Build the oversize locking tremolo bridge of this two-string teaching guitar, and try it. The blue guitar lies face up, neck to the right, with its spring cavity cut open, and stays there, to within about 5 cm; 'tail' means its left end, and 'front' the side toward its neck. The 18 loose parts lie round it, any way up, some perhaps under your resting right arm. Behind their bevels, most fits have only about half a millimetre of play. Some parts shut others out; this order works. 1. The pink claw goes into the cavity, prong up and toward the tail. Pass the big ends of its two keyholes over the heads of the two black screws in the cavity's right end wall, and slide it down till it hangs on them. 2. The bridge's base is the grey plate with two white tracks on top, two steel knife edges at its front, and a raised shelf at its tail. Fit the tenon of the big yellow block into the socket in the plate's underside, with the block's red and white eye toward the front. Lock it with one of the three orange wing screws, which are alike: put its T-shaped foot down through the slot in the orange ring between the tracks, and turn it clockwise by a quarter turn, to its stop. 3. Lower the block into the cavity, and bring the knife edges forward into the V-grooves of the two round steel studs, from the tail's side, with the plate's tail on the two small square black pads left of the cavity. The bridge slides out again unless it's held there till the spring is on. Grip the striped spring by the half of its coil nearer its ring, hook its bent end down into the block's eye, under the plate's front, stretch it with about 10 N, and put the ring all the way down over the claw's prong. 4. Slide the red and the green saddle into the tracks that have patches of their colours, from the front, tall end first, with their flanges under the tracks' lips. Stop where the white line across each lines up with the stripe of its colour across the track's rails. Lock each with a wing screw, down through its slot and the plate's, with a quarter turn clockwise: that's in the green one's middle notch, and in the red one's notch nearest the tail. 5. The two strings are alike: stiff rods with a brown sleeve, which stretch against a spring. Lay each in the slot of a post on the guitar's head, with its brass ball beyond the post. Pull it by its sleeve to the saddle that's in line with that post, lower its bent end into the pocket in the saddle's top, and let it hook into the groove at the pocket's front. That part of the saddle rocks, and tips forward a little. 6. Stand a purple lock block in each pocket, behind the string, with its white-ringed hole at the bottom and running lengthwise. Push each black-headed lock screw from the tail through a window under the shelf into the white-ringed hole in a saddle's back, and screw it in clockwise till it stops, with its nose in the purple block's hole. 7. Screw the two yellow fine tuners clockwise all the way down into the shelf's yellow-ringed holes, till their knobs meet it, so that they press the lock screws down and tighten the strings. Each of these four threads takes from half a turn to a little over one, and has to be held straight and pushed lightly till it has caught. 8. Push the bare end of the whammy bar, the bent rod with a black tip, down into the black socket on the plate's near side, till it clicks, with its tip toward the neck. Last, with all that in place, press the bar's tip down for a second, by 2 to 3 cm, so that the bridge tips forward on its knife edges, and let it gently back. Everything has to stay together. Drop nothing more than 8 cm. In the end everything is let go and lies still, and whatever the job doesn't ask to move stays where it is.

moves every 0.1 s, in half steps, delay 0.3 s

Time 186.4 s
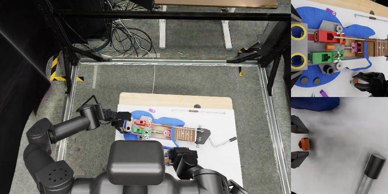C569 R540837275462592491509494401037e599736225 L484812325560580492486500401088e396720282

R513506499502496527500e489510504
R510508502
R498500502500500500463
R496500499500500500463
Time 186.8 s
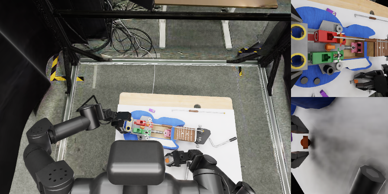C569 R542837274436576491514500401037e603733225 L484812325560580492486500401088e396720282

R496500499500500500475
R498500498498500500475
R498500498498500500475
hold
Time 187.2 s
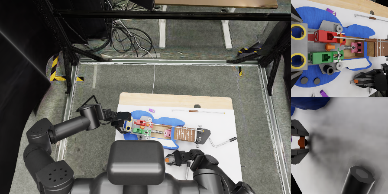C569 R542837274436576491514500401026e602734225 L484812325560580492486500401088e396720282

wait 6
R498482500
R498462500
R486430517521488490490
R472410535537474481490e528468473
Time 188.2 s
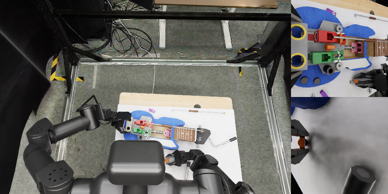C569 R541836274436576491514500401026e603732224 L484812325560580492486500401088e396720282

R448408552551460474490e511488488
R441424565559454466490
R430432569557448463490
R429438575554448458490
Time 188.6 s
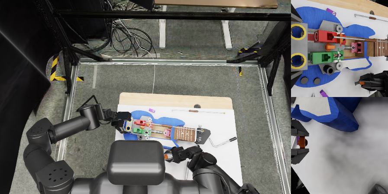C569 R537821282449586501532520407026e606730223 L484812325560580492486500401088e396720282

R426442578550446458490
R424444578550446458490
R427466581547446451490
R429490575540446445490
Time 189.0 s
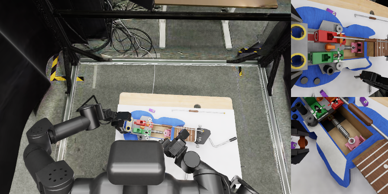C569 R525809297475594522573533440026e600735230 L484812325560580492486500401088e396720282

R443506564528456455490
R457514550520468465490
R480524526510484482490e463514519
R490526506e479510493
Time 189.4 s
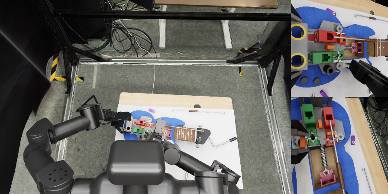C569 R512805311497590544597513479026e589743243 L484812325560580492486500401088e396720282

R505520497
R503508497
hold
R500504498
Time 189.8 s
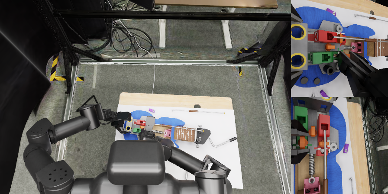C569 R509809315501588548599506486026e583745248 L484812325560580492486500401088e396720282

R500504498
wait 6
R501502496
R501504494500502498490
R503504497
hold
R500506500
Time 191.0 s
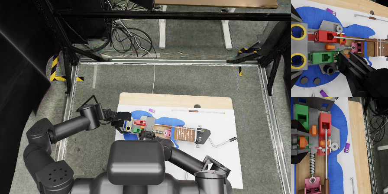C569 R510810315502588548599506486026e583745247 L484812325560580492486500401088e396720282

R500512500
R498510500
R500510498
R498512500
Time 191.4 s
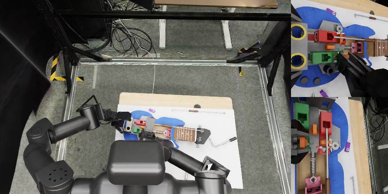C569 R510811314502588548599505486026e582745247 L484812325560580492486500401088e396720282

R500510500
R500510500
R500514500
R500510498
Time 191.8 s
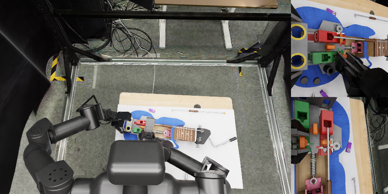C569 R509813314502588548599505486026e582746247 L484812325560580492486500401088e396720282

R500504498e496504489
Re496502489
hold
hold
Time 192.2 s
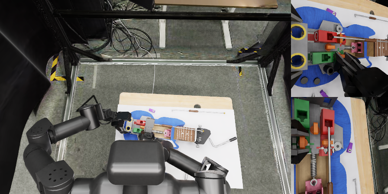C569 R509815314502588548599505486026e581746246 L484812325560580492486500401088e396720282

R502500498500500500514
R502500500500500500505
hold
hold
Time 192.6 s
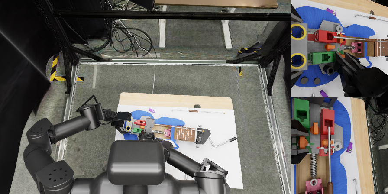C569 R509815314502588548599506486026e580746246 L484812325560580492486500401088e396720282

hold
hold
hold
hold
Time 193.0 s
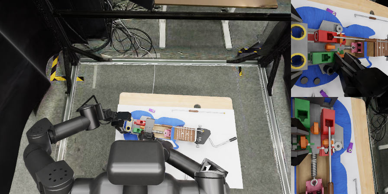C569 R509815314502588548599505486031e581746246 L484812325560580492486500401088e396720282

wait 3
R500484492
R499468484498498500500
R499462484491472494500
R502460490484448486500
R509462514487434483500
R506468522489426483500e518464588
R509484522491424486490e508462586
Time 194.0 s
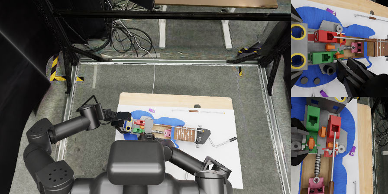C569 R509809310497592540600500505031e585743251 L484812325560580492486500401088e396720282

R507494524490424490490
R512500521492424490491
R509500522493422492500
R510506519495420497500
